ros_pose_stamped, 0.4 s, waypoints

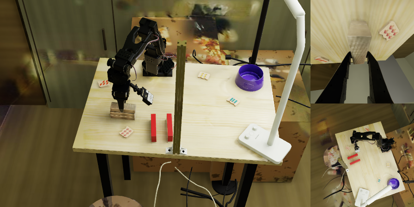R 201 -100 52, -1 -1 -100, 99 -11 -1, 24. Camera 1051 28 991, -67 -2 -74, -3 100 -1
pose: {position: {x: 0.2013, y: -0.1005, z: 0.0516}, orientation: {x: 0.743, y: 0.669, z: -0.005, w: 0.001}}
gripper: {position: 0.0238}

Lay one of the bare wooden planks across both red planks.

pose: {position: {x: 0.2097, y: -0.0766, z: 0.0702}, orientation: {x: 0.739, y: 0.673, z: -0.007, w: -0.003}}
gripper: {position: 0.0186}
